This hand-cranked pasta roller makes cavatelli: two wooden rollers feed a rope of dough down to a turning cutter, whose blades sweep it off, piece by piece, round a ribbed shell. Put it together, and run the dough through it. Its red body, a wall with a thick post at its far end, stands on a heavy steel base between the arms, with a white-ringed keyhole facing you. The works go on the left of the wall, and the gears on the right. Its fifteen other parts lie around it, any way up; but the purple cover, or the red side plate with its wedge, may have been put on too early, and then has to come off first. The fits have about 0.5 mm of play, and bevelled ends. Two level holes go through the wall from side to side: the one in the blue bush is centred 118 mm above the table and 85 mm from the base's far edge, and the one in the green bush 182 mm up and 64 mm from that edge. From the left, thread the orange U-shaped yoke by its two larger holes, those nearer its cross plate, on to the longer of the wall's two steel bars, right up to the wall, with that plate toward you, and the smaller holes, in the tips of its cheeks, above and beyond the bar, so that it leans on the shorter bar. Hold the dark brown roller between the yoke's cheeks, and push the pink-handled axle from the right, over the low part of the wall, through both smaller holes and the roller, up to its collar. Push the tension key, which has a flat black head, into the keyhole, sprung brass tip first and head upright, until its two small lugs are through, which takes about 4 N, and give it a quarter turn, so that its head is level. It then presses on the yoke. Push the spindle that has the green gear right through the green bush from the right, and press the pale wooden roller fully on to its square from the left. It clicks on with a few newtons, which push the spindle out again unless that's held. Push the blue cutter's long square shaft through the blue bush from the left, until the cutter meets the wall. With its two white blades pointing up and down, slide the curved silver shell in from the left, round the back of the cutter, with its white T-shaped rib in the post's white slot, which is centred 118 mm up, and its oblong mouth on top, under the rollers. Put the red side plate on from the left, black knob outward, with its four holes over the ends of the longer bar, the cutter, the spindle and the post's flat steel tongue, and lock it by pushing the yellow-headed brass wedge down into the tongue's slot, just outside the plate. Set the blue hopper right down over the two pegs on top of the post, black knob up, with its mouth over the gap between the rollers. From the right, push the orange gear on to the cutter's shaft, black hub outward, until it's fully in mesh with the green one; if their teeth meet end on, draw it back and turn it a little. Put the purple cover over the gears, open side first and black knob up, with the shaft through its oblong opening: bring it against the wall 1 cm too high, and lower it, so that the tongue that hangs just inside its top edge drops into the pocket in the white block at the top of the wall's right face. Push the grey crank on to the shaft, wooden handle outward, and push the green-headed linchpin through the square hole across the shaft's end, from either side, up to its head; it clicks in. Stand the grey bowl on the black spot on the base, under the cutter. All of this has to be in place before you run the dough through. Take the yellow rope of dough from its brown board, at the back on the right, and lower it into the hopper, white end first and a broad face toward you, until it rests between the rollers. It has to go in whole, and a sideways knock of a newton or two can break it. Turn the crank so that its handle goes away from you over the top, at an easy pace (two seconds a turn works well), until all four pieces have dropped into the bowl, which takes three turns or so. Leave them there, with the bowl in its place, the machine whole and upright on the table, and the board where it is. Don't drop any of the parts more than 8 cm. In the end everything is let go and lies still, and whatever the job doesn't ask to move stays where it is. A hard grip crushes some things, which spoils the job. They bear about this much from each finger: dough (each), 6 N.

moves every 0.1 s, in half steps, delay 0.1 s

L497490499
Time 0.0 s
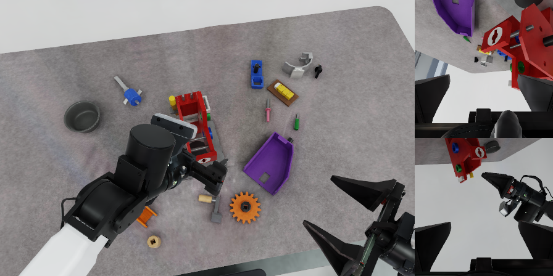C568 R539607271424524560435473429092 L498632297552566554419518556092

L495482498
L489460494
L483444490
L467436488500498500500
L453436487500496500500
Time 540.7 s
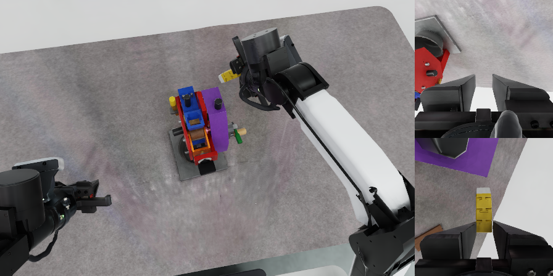C568 R516639351479572566453434558022 L440642283512580559401513502022

R502488504
R502490504
R502490504
R502488504
R502490504
R502494504
hold
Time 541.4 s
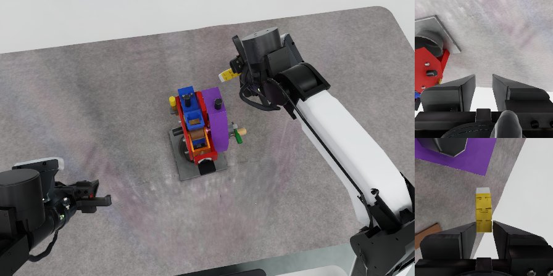C568 R516638351479571567453433557022 L440642283512580559401513502022

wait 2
R495488498503496497500
R491478495507492495500
R485462485511482491500
R477448477514474488500
R470440469518468486500
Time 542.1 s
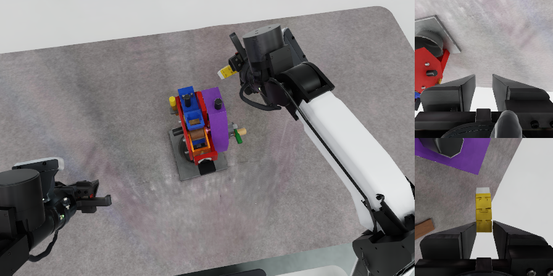C568 R515632350477568570446432549022 L440642283512580559401513502022

R468442464519464483500
R466448460519464483500
R466456460519464483500
R467464457520464481500
R466468455520464481500
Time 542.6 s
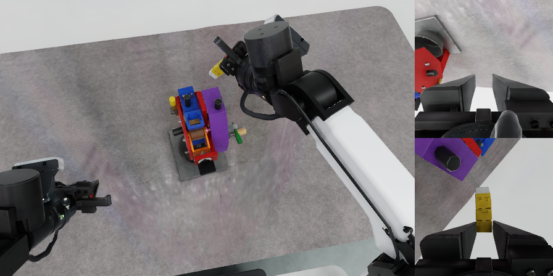C568 R508618342467560573428434522022 L440642283512580559401513502022

R466474455523464482500
R468480455523464482500
R467486457523466482500
R467490457523466482500
R468496459524466484500
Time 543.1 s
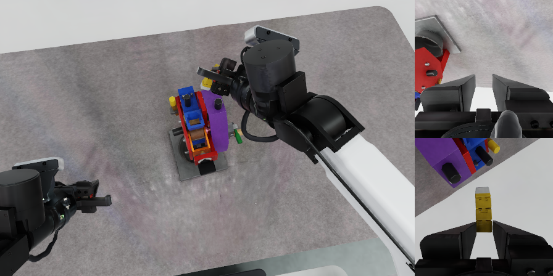C568 R502613331456553572417445490022 L440642283512580559401513502022

R473500466522470486500
R477500475518478490500
R481500480514482492500
R483502481512484493500
R484504483510484494500
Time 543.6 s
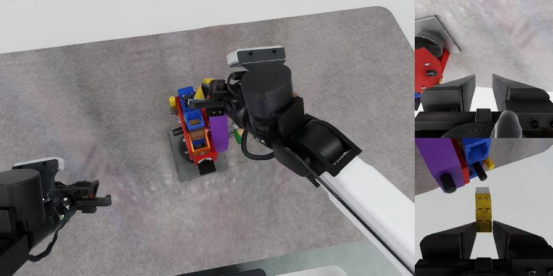C568 R498614325448548571416457468022 L440642283512580559401513502022

R484502483509486496500
R486502486507488497500
R486502486507488497500
R488504486507488497500
R488502488506490498500
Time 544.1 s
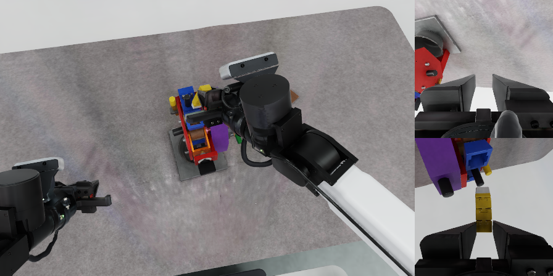C568 R496616322445546570417464458022 L440642283512580559401513502022

R491498493503494501500
R493496494
R493498494
R494498496
R494500496
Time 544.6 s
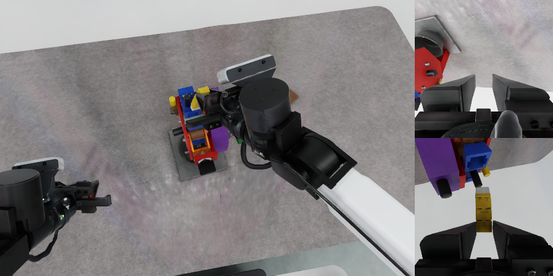C568 R495616321444545569417465456022 L440642283512580559401513502022

R497500497
hold
hold
hold
hold
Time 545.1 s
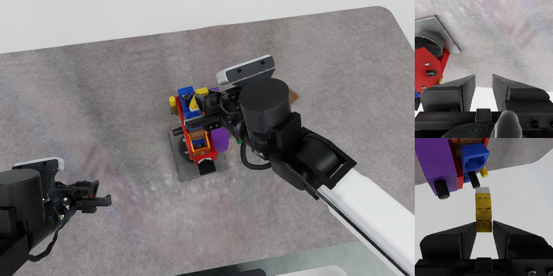C568 R494616321443545569418465455022 L440642283512580559401513502022

hold
R496504500501504493500
R493506499502510484500
R490512498504518472500
R493518499505524465500
R495522498504526462500
R497522499503526460500
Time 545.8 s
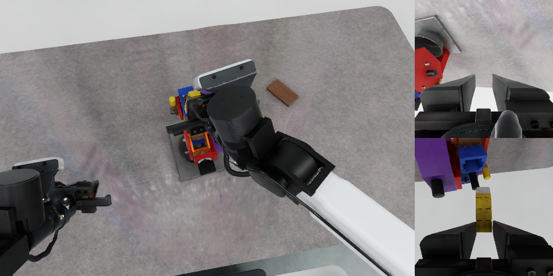C568 R491616320457550575410479463022 L440642283512580559401513502022

R504526500502520469500
R507528501502514478500
R506522504501510487500
R506514504501508491500
R504514500500504494500
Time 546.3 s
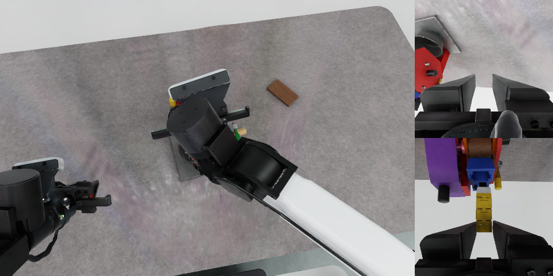C568 R490620319475554580404496472022 L440642283512580559401513502022

R505518502
R505522502
R503512503
R503502503
R503498503
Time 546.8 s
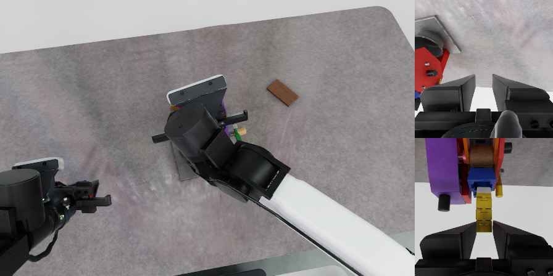C568 R490624319476555580404498473022 L440642283512580559401513502022

R505500502
R505500502
R503500503
hold
hold
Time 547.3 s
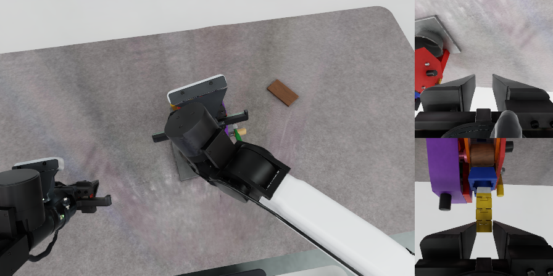C568 R490623319477555580404499473022 L440642283512580559401513502022

hold
R500504500
R500506500
R500512500
R500514500
R500512500
R500510500
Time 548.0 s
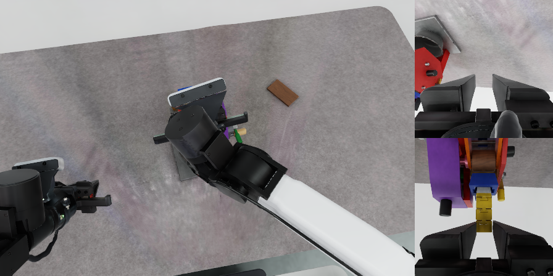C568 R491626319478556580404499474022 L440642283512580559401513502022

R500512500
R500512500
R498512501
R498510501
R500512500
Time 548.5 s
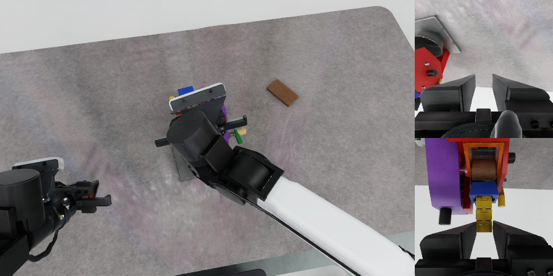C568 R491629319478555580404499474022 L440642283512580559401513502022

R500512500
R500510500
R498510501
R498512501
R500512500
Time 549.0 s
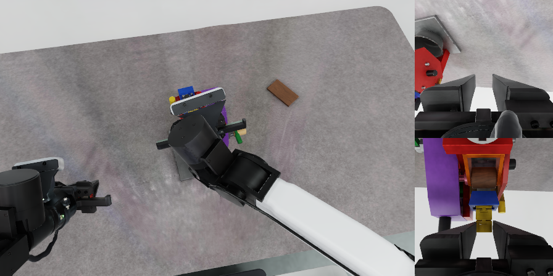C568 R491632319478555580404499474022 L440642283512580559401513502022

R500512500
R500508500
hold
hold
hold
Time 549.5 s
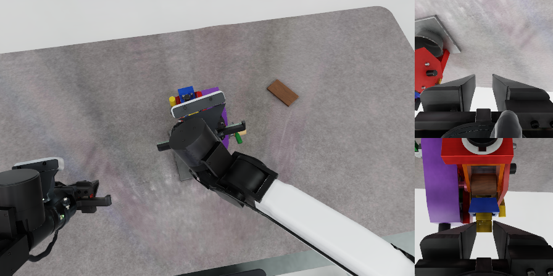C568 R491634319478555580404499474022 L440642283512580559401513502022

hold
R500500500500500500511
R500500500500500500511
R500500500500500500506
hold
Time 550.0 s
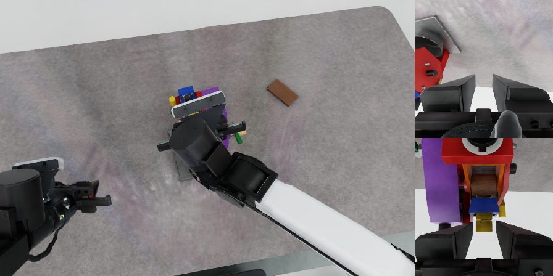C568 R491634319478555580404499474032 L440642283512580559401513502022

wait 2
R499498498
R500496496
R503492486
R506486478
R510484468
R513482464
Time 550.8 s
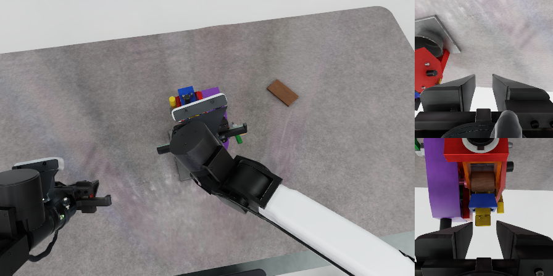C568 R491632317477554581404498474032 L440642283512580559401513502022

R509486470
R509492479
R506500489
R504502494
R501502497
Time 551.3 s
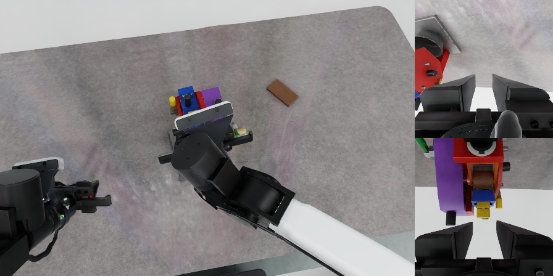C568 R493629312477554581404498474032 L440642283512580559401513502022

hold
hold
hold
hold
R510502504497502503500
R523506508492504506500
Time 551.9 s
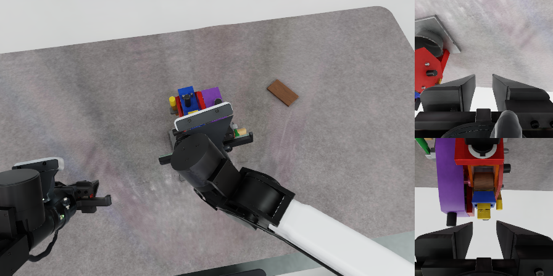C568 R493629311478555580403498474032 L440642283512580559401513502022

R545512514480508510500
R559518517473512513500
R566522514468514517500
R564524508466514523500
R560526503465516525500
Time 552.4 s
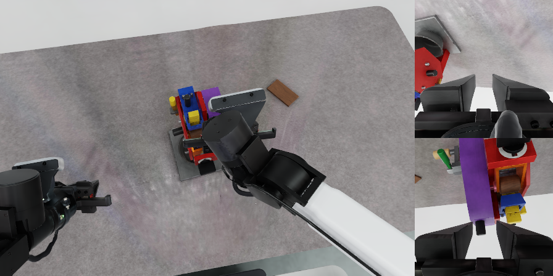C568 R506632315479566572402486485032 L440642283512580559401513502022

R555530501464516523500
R547530498466516523505
R542528496467516525505
R534528494468518526505
R531530496468518526500
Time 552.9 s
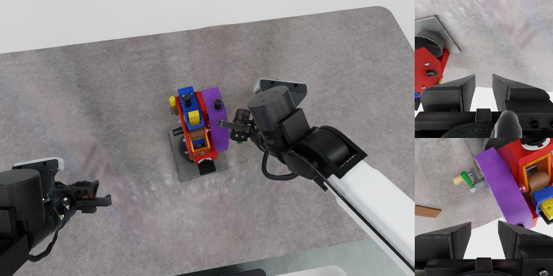C568 R519638316476579557406466507036 L440642283512580559401513502022

R526530496468518526500
R522530495468516526500
R518532497468516526505
R514532498468516526505
R511532500467518525505
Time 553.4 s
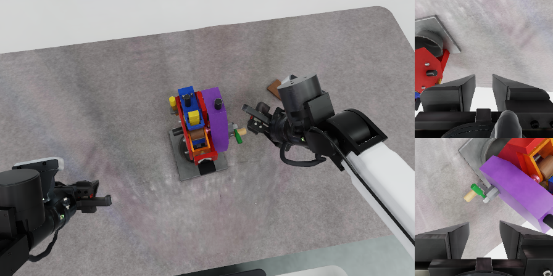C568 R525644316466585541418452531041 L440642283512580559401513502022

R509532501467518525500
R506528504468516526500
R504526505468516526500
R500528506468516526500
R500530506468516526500
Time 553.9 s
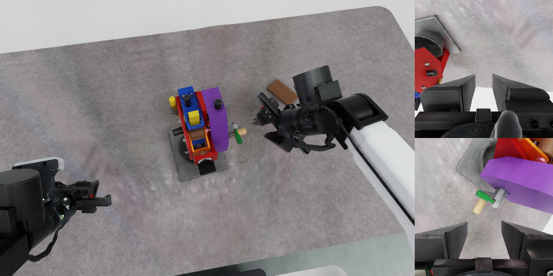C568 R528651318453585524437449558045 L440642283512580559401513502022

R499530509467516525500
R498530512465516525500
R496532512465516525500
R496532512465516525500
R496532512466516523500
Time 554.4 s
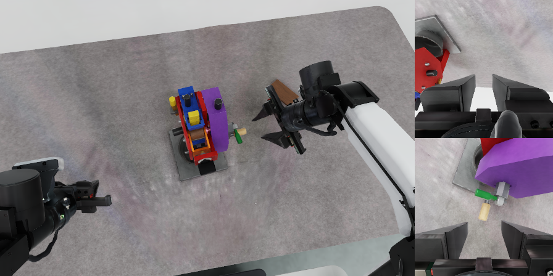C568 R528658321442580511454456577045 L440642283512580559401513502022

R496530510470514521500
R496522506476510516500
R496516506480508515500
R496514506483506511500
R497516503483506511500
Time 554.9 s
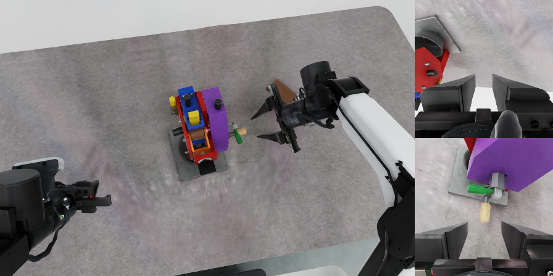C568 R528664325432574503467466588045 L440642283512580559401513502022

R499516503485504511500
R498512501487504510500
R498512501486504508500
R499512503486504508500
R499510498490502506500
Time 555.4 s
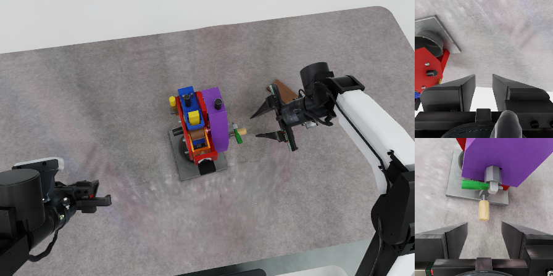C568 R528667326428569499473473592045 L440642283512580559401513502022

R500504494493502505500
R500502496
R498502496
hold
hold
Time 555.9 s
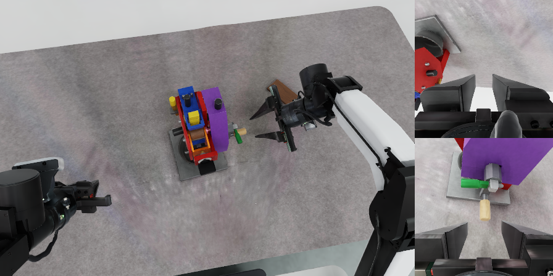C568 R528668326427568498474475593045 L440642283512580559401513502022

hold
hold
hold
R496504500
R492508501
R484516502
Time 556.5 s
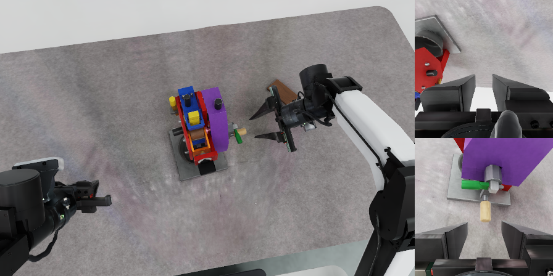C568 R527668326426568498474475593045 L440642283512580559401513502022

R476524504
R481518501
R484516502
R486516504
R486518502
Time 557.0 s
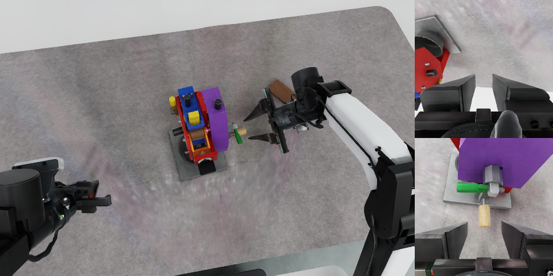C568 R523671326426567498474475593045 L440642283512580559401513502022

R487516501
R488516503
R488516503
R492512501
R494510500
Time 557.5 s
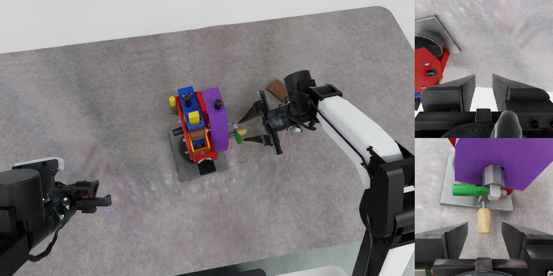C568 R520674326426567498474475593045 L440642283512580559401513502022

R494512502
R496510502
R498508501
R500506500
R500504500
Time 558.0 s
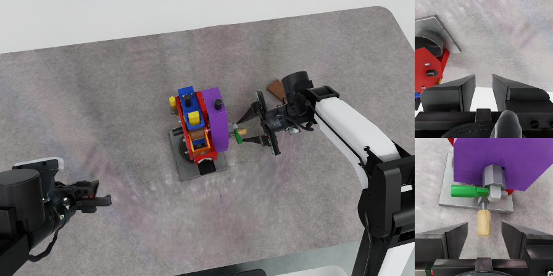C568 R519675326426567498474475593045 L440642283512580559401513502022

R500504500
R501504502
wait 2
R498500501500500500460
R498500501500500500460
R500500500500500500469
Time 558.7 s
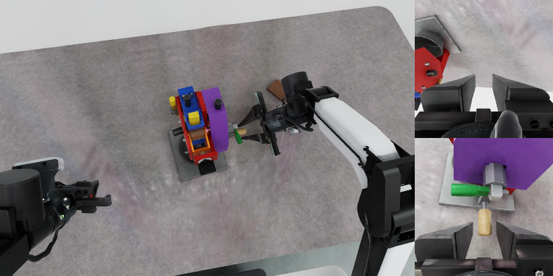C568 R519675326426568498474475593017 L440642283512580559401513502022

R500500500500500500483
R500500500500500500483
R500500500500500500483
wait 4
R507498480
R511494459
R514480451
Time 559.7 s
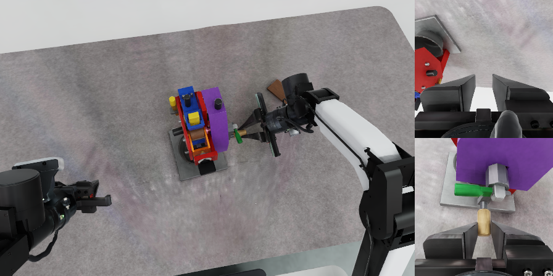C568 R520675323426567498475475593017 L440642283512580559401513502022

R513470453
R512458460
R508448466
R503442481
R500438494
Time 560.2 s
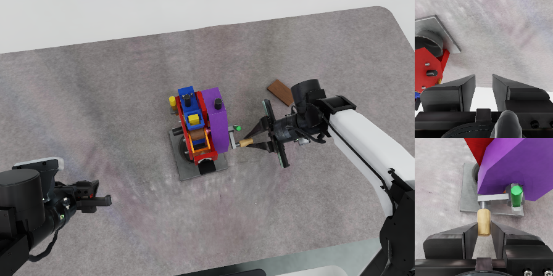C568 R522667316427568498475476594017 L440642283512580559401513502022

R496438510
R492440523
R489452535
R487466542
R487482547
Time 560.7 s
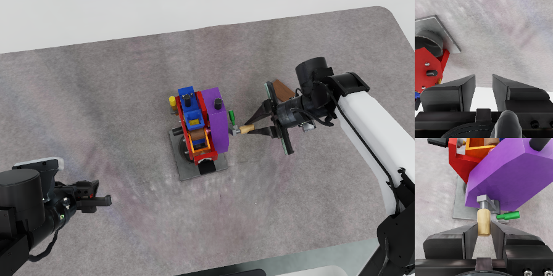C568 R521654322427568498474475593017 L440642283512580559401513502022

R485492552
R486508549
R487520547
R488532540
R490542534
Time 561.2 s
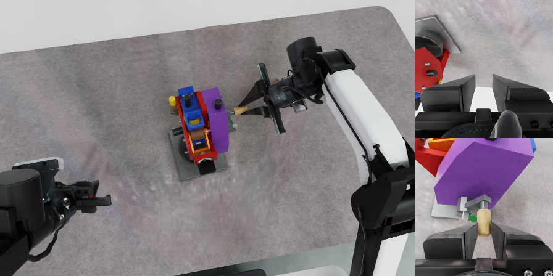C568 R518655333426568498474475593017 L440642283512580559401513502022

R494550522
R496558512
R501558497
R504562488
R504536488
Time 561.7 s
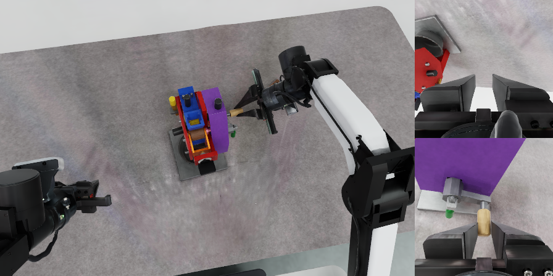C568 R517668336426567498474475593017 L440642283512580559401513502022

R505518485
R506516482
R506520478
R505512485
R505508485
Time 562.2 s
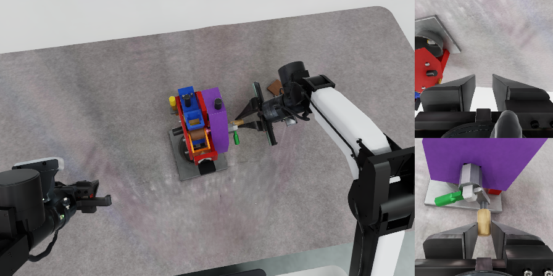C568 R518674332426567499475474593017 L440642283512580559401513502022

R507508480
R507508475
R506506478
R507504480
R507504480
